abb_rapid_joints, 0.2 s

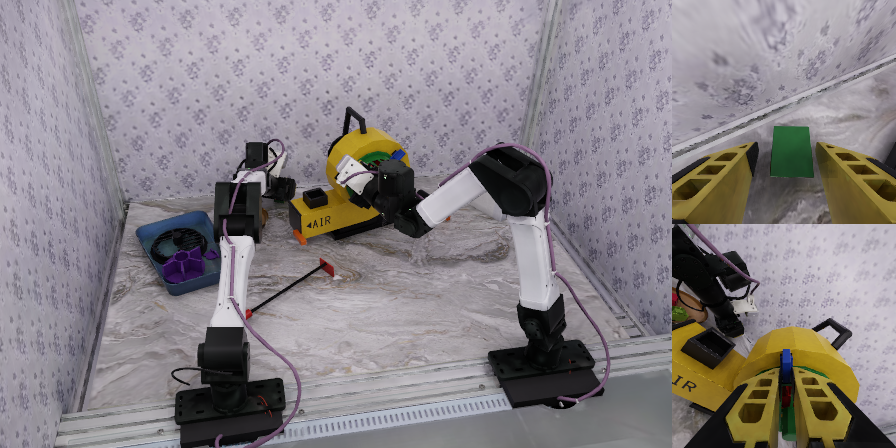R joints 40 108 57 50 24 -48, 451 -10 222, 96 29 -2, 21 -63 75, 8. L joints -11 160 137 -14 14 11, 694 155 39, 73 -35 -58, -44 -90 -1, 55. Camera -735 226 941, 80 -13 -58, -16 -99 0
T_ROB_R: MoveAbsJ [40.1,108.2,56.9,49.9,23.6,-47.8], vmax, fine, tool0;
T_ROB_R: g_MoveTo 7.9;
T_ROB_L: MoveAbsJ [-10.8,159.7,136.7,-13.7,13.8,10.6], vmax, fine, tool0;
T_ROB_L: g_MoveTo 55.3;

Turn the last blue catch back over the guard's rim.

T_ROB_R: MoveAbsJ [40.1,108.1,56.9,50.4,22.7,-55.1], vmax, fine, tool0;
T_ROB_R: g_MoveTo 27.4;
T_ROB_L: g_MoveTo 55.8;
